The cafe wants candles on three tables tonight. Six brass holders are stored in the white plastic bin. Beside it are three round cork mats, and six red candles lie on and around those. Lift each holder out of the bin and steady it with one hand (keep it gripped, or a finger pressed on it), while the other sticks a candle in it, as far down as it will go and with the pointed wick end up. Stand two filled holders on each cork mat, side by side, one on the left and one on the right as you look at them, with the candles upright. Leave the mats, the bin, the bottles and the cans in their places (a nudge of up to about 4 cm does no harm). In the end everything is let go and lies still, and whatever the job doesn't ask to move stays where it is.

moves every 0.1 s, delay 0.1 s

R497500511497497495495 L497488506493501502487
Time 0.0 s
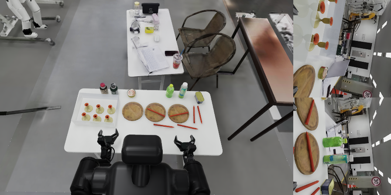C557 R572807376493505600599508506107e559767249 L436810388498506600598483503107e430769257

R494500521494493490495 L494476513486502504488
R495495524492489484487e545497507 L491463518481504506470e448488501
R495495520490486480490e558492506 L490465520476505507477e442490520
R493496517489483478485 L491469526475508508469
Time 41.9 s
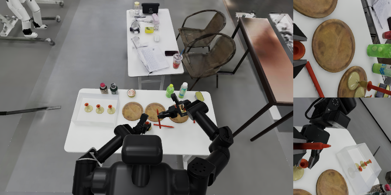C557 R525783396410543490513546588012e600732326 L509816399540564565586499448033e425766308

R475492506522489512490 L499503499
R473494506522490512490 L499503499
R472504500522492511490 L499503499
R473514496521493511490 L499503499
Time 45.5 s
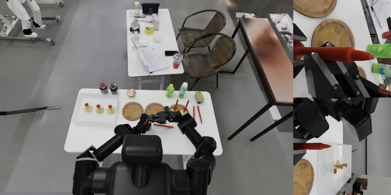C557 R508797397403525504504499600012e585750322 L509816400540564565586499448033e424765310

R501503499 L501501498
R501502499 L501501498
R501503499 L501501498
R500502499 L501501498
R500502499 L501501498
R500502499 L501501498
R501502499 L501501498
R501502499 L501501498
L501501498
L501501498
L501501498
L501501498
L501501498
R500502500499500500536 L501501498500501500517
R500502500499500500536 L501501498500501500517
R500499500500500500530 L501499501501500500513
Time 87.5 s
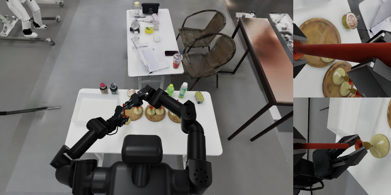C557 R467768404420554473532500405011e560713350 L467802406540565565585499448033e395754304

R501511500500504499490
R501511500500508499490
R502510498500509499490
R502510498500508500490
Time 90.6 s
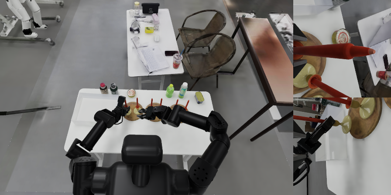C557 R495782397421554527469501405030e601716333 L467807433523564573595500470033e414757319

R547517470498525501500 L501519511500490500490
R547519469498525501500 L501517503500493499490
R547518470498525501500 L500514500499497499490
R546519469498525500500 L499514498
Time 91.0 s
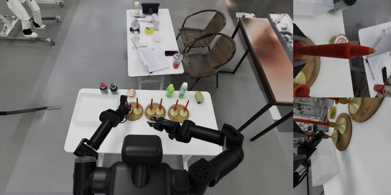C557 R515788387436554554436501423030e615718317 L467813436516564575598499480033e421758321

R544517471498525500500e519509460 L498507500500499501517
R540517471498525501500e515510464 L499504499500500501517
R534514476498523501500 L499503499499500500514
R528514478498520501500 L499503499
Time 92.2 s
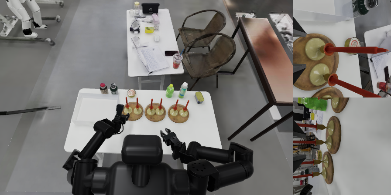C557 R536795374466555577408500460030e622722301 L463808413516564575598499480048e409763303

L499501499
L499501499
hold
hold
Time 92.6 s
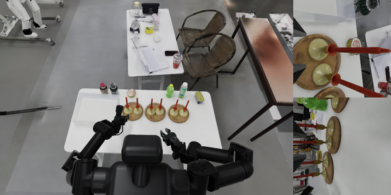C557 R536795374466555577408500460030e622722301 L463809413516565575598499480048e408763302

hold
hold
hold
hold
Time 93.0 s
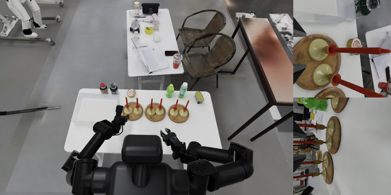C557 R536795374466555577408500460030e622722301 L462809413516565575598499480048e408763302

hold
hold
hold
hold
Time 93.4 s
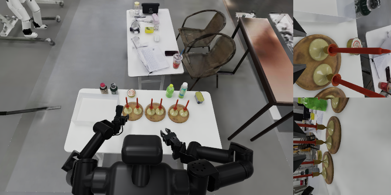C557 R536795374467555577408500460030e622722301 L462809413516565575598499480048e408763302

done
